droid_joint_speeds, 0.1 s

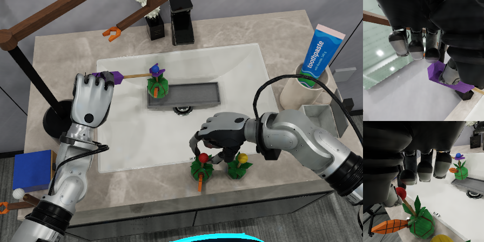R joints -49 -54 40 -6 -1 -9 42, 269 -29 103, -35 34 -87, -69 -72 -1, 19, tips -8 -82 147, -10 -115 145, 6 -80 107, 19 -83 99, 33 -86 91. L joints -37 49 -37 9 74 19 16, 438 167 140, 88 9 -47, 45 -51 73, 21, tips -5 77 146, -8 113 144, 7 78 106, 19 80 98, 33 85 91. Camera 76 30 669, 44 -4 -90, -8 -100 0

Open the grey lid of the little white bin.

[-0.77, 0.83, 0.23, 2.06, 0.26, -2.00, 0.78, 0.97, 0.000, 0.000, 0.000, 0.000, 0.000, 0.000, 0.000, 0.000, 0.000, 0.000, 0.000, 0.000, 0.000, 0.000, 0.000, -0.01, 0.00, 0.00, 0.03, -0.01, -0.01, 0.02, 0.96, 0.000, 0.000, 0.000, 0.000, 0.000, 0.000, 0.000, 0.000, 0.000, 0.000, 0.000, 0.000, 0.000, 0.000, 0.000]
